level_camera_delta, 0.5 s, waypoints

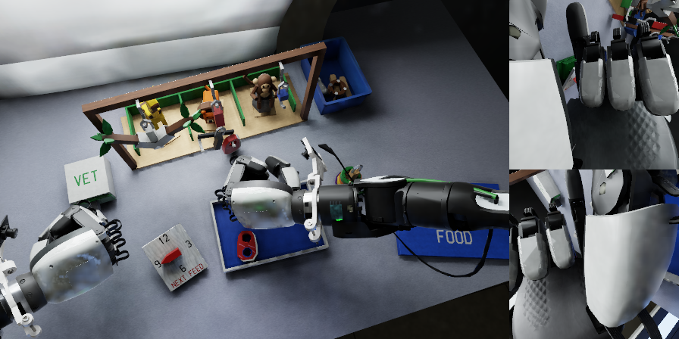R -3 582 236, -22 72 65, 96 4 28, 42, tips 22 108 81, 26 43 89, 23 74 8, 41 72 -2, 58 70 -13. L -276 562 137, -17 87 47, 95 2 31, 29, tips 35 -100 70, 36 -49 77, 15 -76 6, 30 -74 -6, 46 -72 -18. Camera 636, 0 93 37, 100 0 0

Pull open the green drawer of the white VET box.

R535467486446510488506 L500500500500500500504t500500500i500499500r500500500
